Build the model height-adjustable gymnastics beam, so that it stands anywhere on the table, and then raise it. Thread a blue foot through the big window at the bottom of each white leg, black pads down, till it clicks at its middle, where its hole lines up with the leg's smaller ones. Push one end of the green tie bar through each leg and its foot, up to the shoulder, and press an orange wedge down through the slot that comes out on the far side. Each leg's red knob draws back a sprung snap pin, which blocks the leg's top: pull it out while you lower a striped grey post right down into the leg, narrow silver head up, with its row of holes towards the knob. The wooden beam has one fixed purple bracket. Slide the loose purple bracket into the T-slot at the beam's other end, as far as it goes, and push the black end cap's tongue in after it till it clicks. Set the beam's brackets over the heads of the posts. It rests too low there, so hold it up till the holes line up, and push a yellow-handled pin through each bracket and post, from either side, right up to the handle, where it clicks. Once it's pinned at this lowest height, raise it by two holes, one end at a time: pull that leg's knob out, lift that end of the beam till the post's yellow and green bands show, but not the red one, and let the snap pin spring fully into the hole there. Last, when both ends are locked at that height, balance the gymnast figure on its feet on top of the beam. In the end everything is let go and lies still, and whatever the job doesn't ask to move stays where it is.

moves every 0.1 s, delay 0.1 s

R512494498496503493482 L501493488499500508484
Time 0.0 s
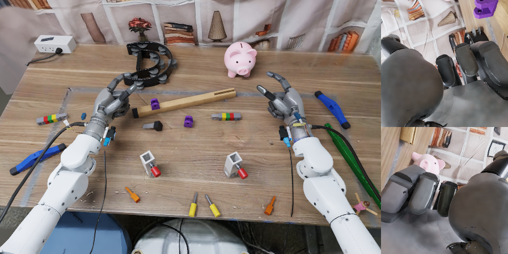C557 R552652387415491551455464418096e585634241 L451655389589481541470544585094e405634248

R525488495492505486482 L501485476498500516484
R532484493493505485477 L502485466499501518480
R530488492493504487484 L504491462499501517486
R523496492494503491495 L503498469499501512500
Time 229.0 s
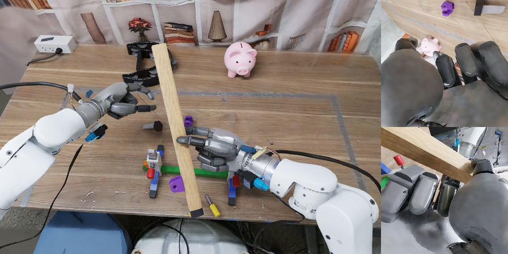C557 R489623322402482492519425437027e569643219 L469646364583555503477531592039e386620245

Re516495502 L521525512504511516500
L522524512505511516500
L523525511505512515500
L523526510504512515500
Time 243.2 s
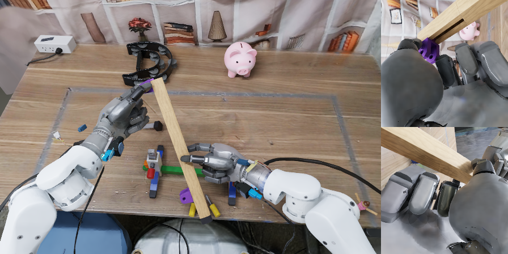C557 R491647322401497489509424436027e589634218 L471618354582470548491577564026e407639220

L503505494
L504504495
L504504495
L503504495
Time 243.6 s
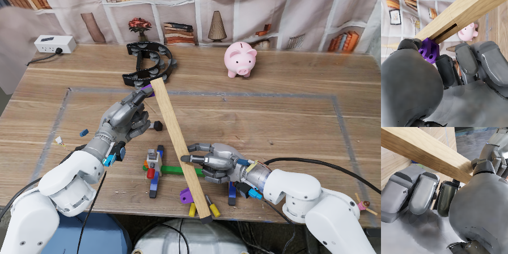C557 R491647322401497490509424436027e589634218 L472620352583470548491577564026e407639218

L503504495
L503504495
L503504495
L503504495
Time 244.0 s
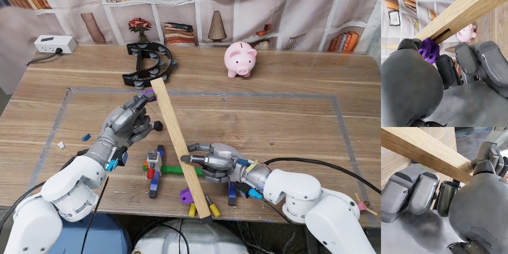C557 R491647322401497490509424436027e589634218 L473621350583470548491577564026e407638215

L503504495
L503504496
L503504496
L503504495
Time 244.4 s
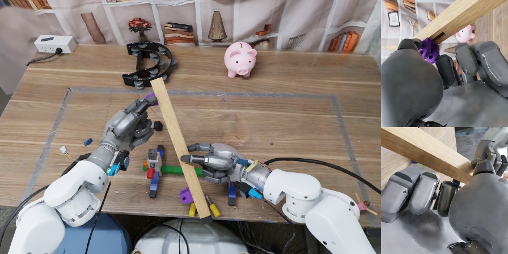C557 R491647322401497490509424436027e589634218 L473623349583470548491577564026e407638213

L503504495
L503504495
L503504495
L502504495
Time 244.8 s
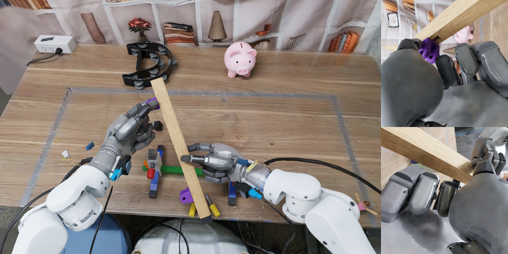C557 R491647322401497490509424436027e589634218 L474625347583470548491577564026e407638211

L502504495
L503504495
L503504495
L503504495
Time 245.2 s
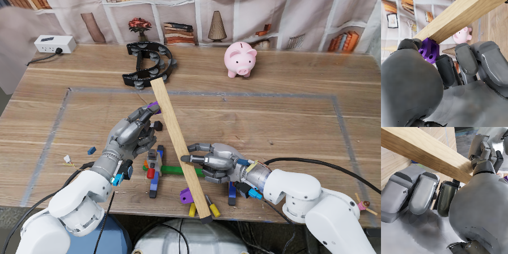C557 R491647322401497490509424436027e589634218 L475626345583470548491577564026e407637209

L503504495
L504505494
L505505495
L500500500500500500490
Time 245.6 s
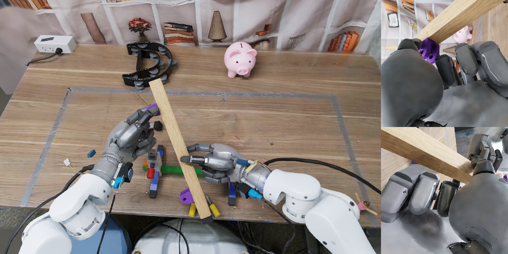C557 R491647322401497489509423436027e589634218 L474627344582470549490576564026e408637207

hold
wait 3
L500500501
L499499502
L499499501500500500518
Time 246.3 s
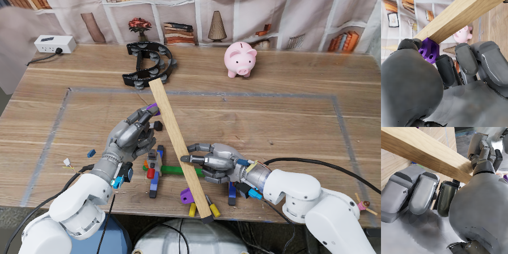C557 R491647322401497489509424436027e589634218 L474626344582470549490576564026e408637207

L499499501500500500518
L499500501500500500515
L498499501
L498498501
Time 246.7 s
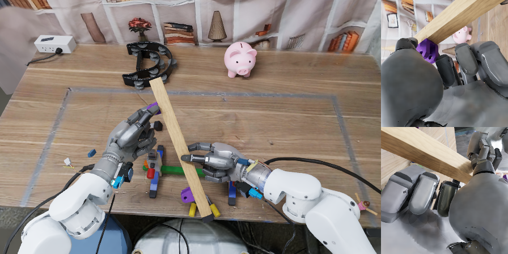C557 R492647322401497490509424436027e589634218 L475627344582470548491576564038e408637207

L498498501
L498499501
L497498502
L497498502
L492495504
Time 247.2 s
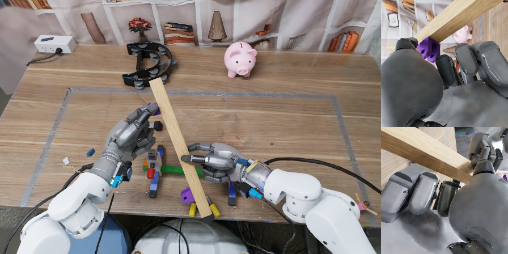C557 R491647322401497490509424436027e589634218 L474626345582469548490576564038e407637208

L489494506
L488493507
L491495506
L492497504
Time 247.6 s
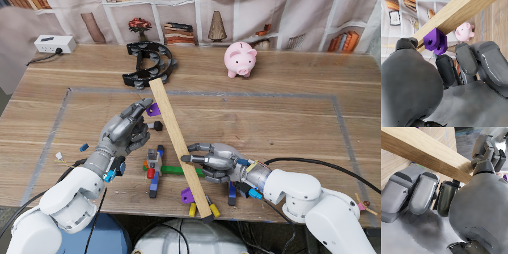C557 R491647322401497490509424436027e589634218 L470624347582469548491576564038e406637209

L493497504
L494497503
L495497503
L494498503
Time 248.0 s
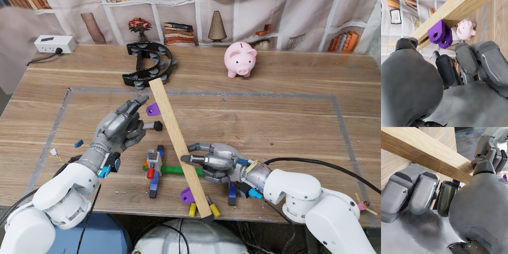C557 R491647322401497490509424436027e589634218 L468622348582469548491576564038e405637211

L495498503
L498500502
hold
hold
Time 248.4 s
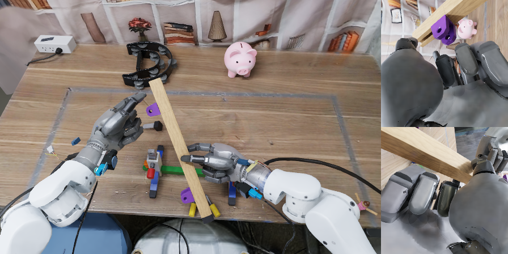C557 R491647322401497490509424436027e589634218 L467621349582469548490576564038e404636212

hold
L496503504502503507500
L492504508504507514500
L487503511505509517500
L488504511505509517500
L490507511504508517500
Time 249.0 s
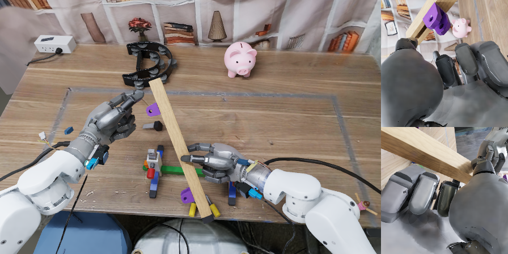C557 R491647322401497490509424436027e589634218 L464623352591483538484569570038e395632218

L492509511504508517500
L493510511505509517500
L495512510505509517500
L497514510504509516500
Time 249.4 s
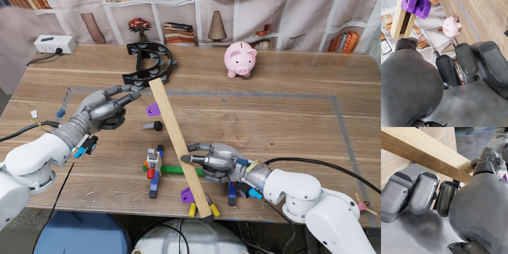C557 R491647322401497490509424436027e589634218 L461627356597504525477559578038e386624226

L499515509504509516500
L499517509504509517500
L500518509504510516500
L501519509504510516500
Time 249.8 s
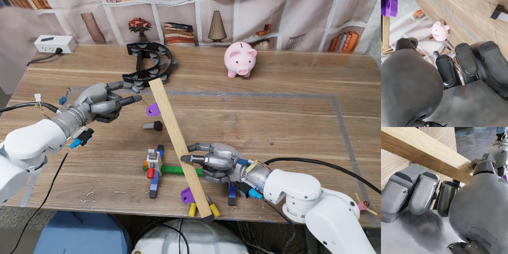C557 R491647322401497490509424436027e589634218 L460633360595527514475547585038e380616234

L501521508504509517500
L503521508504509516500
L504522507504509516500
L504523507504509516500
